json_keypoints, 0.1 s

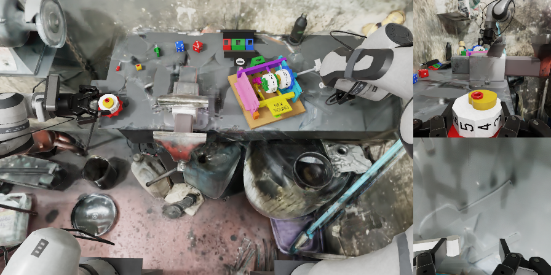R 627 -427 56, 17 5 -98, -94 -29 -18, 72. L 558 332 62, 11 -99 -10, -99 -11 0, 63. Camera 72 -2 922, 39 0 -92, 2 -100 1
{"right": {"points": [606.5, -433.1, 173.9, 670.3, -413.7, 64.0, 583.7, -440.7, 47.6]}, "left": {"points": [544.7, 450.7, 73.4, 516.6, 327.5, 61.3, 599.0, 336.5, 61.7]}}

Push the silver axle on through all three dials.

{"right": {"points": [605.0, -432.0, 178.0, 668.8, -412.4, 68.1, 582.0, -439.5, 51.7]}, "left": {"points": [544.8, 450.7, 73.5, 536.8, 329.7, 61.5, 578.8, 334.3, 61.7]}}
